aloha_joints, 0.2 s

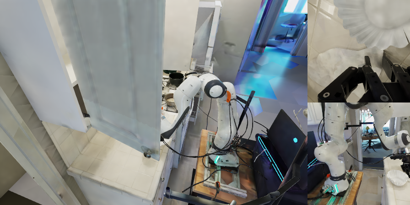R joints -13 18 32 -127 -54 132 33, 536 100 28, 19 -41 -89, -41 79 -45, 28. Camera 230 888 1041, 25 -75 -61, -95 -31 0
[-0.219, 0.317, 0.556, -2.225, -0.940, 2.306, 0.577, 0.32]

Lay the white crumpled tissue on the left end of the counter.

[-0.225, 0.331, 0.543, -2.225, -0.958, 2.345, 0.583, 0.32]
